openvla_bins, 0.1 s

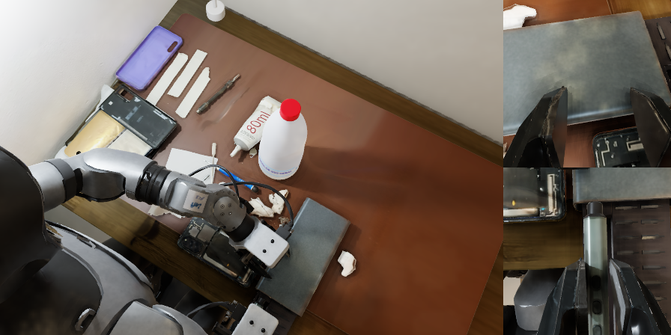R -6 266 652, 21 -17 96, 85 52 -10, 17. L 46 175 700, 58 67 46, -64 73 -24, 46. Camera 755, 1 -32 -95

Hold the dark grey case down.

128 128 128 128 128 128 0 128 129 129 128 128 128 147
